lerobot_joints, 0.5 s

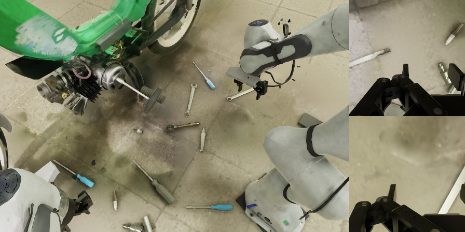R joints -97 23 61 -136 -37 129 73, 350 -576 67, -24 1 -97, 96 13 -23, 88. L joints -27 -42 18 -167 14 126 150, 298 244 196, 0 0 -100, 14 -99 0, 59. Camera 50 86 904, 42 -33 -85, -61 -79 0
{"right_j1.pos": -97.0, "right_j2.pos": 23.5, "right_j3.pos": 60.5, "right_j4.pos": -135.8, "right_j5.pos": -37.4, "right_j6.pos": 129.3, "right_j7.pos": 73.3, "right_grip.pos": 100, "left_j1.pos": -26.6, "left_j2.pos": -41.6, "left_j3.pos": 18.1, "left_j4.pos": -167.1, "left_j5.pos": 14.0, "left_j6.pos": 126.4, "left_j7.pos": 149.6, "left_grip.pos": 67}

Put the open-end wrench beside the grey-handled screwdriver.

{"right_j1.pos": -112.5, "right_j2.pos": 38.7, "right_j3.pos": 71.7, "right_j4.pos": -130.5, "right_j5.pos": -41.7, "right_j6.pos": 131.2, "right_j7.pos": 87.4, "right_grip.pos": 100, "left_j1.pos": -26.6, "left_j2.pos": -41.6, "left_j3.pos": 18.1, "left_j4.pos": -167.1, "left_j5.pos": 14.1, "left_j6.pos": 126.4, "left_j7.pos": 149.6, "left_grip.pos": 67}
